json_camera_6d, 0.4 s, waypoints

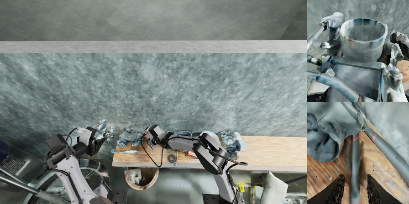R -23 275 911, -43 28 86, 65 -57 51, 31. L -284 190 681, 43 -23 88, 89 29 -36, 54. Camera 869, -2 -69 -73
{"right": {"position": [-0.023, 0.275, 0.911], "rotation": [-0.627, -0.776, -0.066, 0.647, -0.566, 0.511], "gripper": 0.031}, "left": {"position": [-0.284, 0.190, 0.681], "rotation": [0.177, -0.929, -0.326, 0.887, 0.294, -0.357], "gripper": 0.054}}

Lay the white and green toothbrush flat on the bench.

{"right": {"position": [-0.022, 0.276, 0.909], "rotation": [-0.632, -0.773, -0.064, 0.644, -0.569, 0.512], "gripper": 0.031}, "left": {"position": [-0.284, 0.191, 0.681], "rotation": [0.179, -0.926, -0.331, 0.884, 0.299, -0.359], "gripper": 0.014}}
